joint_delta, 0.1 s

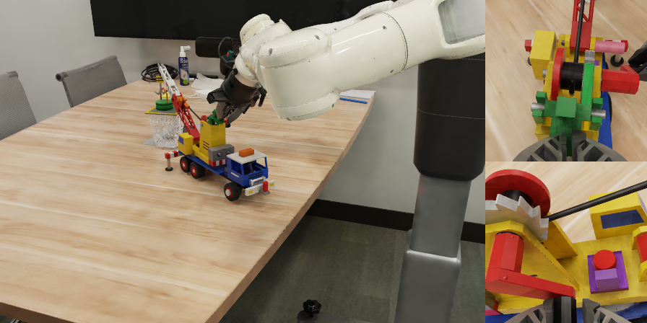R joints -26 -42 11 -79 69 30 28, 531 -93 132, 32 69 -64, 76 -59 -26, 12. L joints 20 -50 -8 -107 -108 39 48, 497 11 185, 55 -33 -77, -52 -85 0, 3. Camera 47 1043 529, 33 -86 -38, -93 -36 -1

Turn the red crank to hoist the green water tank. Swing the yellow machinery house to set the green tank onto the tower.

R500500500500500500500488 L487505491490479511513499
